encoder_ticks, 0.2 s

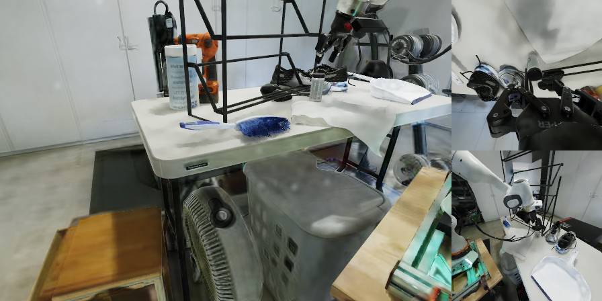R joints -12 1 -17 -130 17 152 -33, 286 541 152, 6 38 -92, -98 18 0, 74. Camera -636 51 253, 59 68 -43, 75 -66 -1
1910,2060,1855,571,2240,3780,1675,74

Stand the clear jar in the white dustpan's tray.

1913,2059,1852,564,2230,3789,1685,74
